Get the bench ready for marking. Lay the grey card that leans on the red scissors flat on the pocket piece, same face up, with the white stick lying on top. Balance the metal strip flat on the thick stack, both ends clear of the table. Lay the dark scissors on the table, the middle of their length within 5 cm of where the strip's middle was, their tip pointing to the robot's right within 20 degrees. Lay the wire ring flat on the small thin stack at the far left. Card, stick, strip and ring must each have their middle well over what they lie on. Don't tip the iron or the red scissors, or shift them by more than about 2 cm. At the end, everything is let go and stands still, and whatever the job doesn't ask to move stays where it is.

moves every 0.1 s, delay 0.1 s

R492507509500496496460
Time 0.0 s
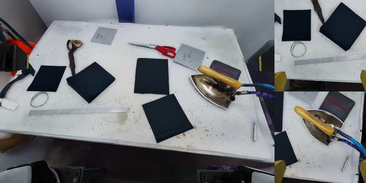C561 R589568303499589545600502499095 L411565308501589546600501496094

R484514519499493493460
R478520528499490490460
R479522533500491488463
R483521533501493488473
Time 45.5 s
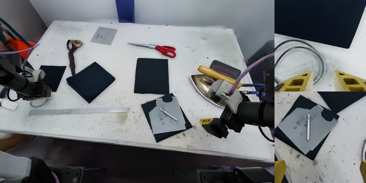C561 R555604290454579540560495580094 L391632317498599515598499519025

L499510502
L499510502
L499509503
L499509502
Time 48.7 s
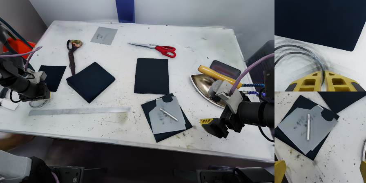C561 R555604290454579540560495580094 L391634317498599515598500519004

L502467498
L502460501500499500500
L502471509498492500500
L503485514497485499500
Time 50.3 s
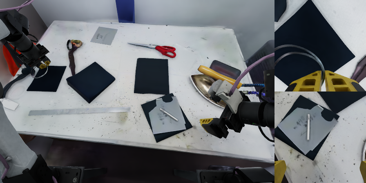C561 R555603290454579540560495580094 L389620353488598515566496575004

L500533500493496502500
L500533500494498503500
L500530499495499503500
L500530499495500503500
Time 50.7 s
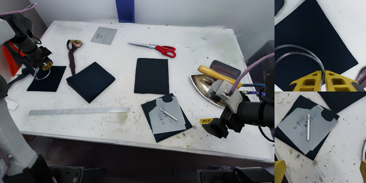C561 R555603290454579540560495580094 L389624354488598513562497579004

L500533497494500503500
L500535495494500502500
L501536494493500502500
L501534494493501502500
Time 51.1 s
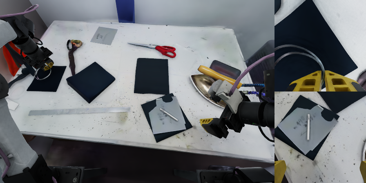C561 R555603290454579540560495580094 L389626354488598514562497579004

L501532495494501502500
L501529494494501502514
L501527494494501502514
L501525494494501502509
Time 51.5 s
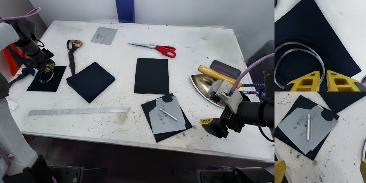C561 R555603290454579540560495580094 L389628355488598514562497579017

L501525494494501502500
L501525494494501502500
L501522494494501502500
L501515496496500502500
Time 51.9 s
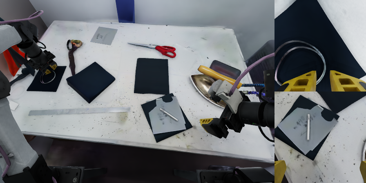C561 R555603290454579540560495580094 L389633353487599510562500579017

L500505498
hold
hold
hold
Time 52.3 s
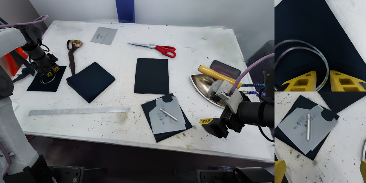C561 R555603290454579540560495580094 L390634353486599508562502578017

hold
L501486498
L503473496
L510465488500497499528
L516456481500494499528
L523457473501490498514
L528464466502487497500
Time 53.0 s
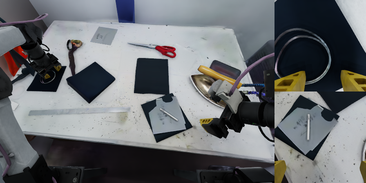C561 R555603290454579540560495580094 L392631350486599506560504580045

L528474463501485496500
L527482464501484496500
L527484467502483496500
L528484468503482496500
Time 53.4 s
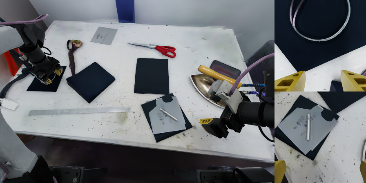C561 R555603290454579540560495580094 L402626336487599501548506588045

L530482469504482495500
L530482470505482495500
L530484470504482494500
L531485469504481494500
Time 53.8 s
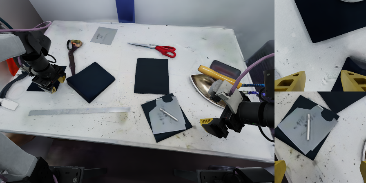C561 R555603290454579540560495580094 L410625324489599499534505594045

L531486469503481494500
L531487467503481494500
L530487469503482494500
L527488471502483494500
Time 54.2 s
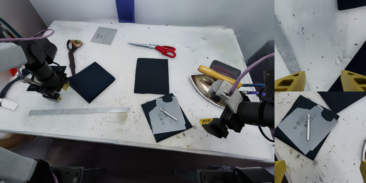C561 R555603290454579540560495580094 L419624314491600498519504598045

L524489476502485494500
L520490480501487494500
L516491484501490495500
L514491487501492495500
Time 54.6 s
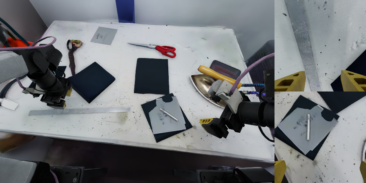C561 R555603290454579540560495580094 L425623307494600498508503600045

L512491487500493495500
L512491488501494495500
L511491489500494496500
L511491489500495496500
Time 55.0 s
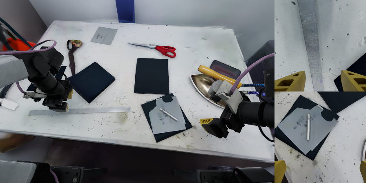C561 R555603290454579540560495580094 L427623305495600498502502600045

L511491489500495496500
L510491488500496496500
L509491490500497496500
L507491493500498496500
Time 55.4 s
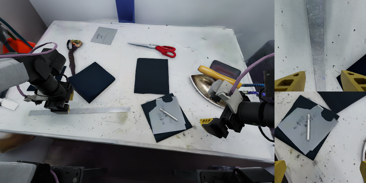C561 R555603290454579540560495580094 L429622303496600498499502600045

L505492494500498496500
L505492494499499497500
L505492494499499497500
L505491495500499497500
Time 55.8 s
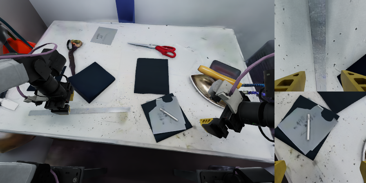C561 R555603290454579540560495580094 L429622303496600498498502600045

L504492495
L503494497
L502497498
hold
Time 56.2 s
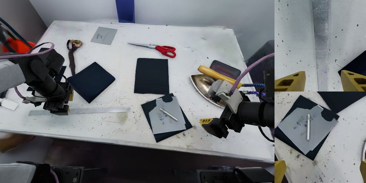C561 R555603290454579540560495580094 L430620301499600498497502600045

hold
L500499502
L500499502
L500499503
L499499502
L499500502
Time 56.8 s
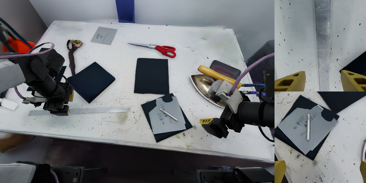C561 R555603290454579540560495580094 L430620301499600498497502600045

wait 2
L500504501
L500507501
L500508500
L500511500
L500514498
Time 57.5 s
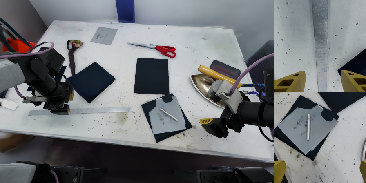C561 R555603290454579540560495580094 L430620302499600499497501600045

L500515497
L500516497
L500517497
L500516497
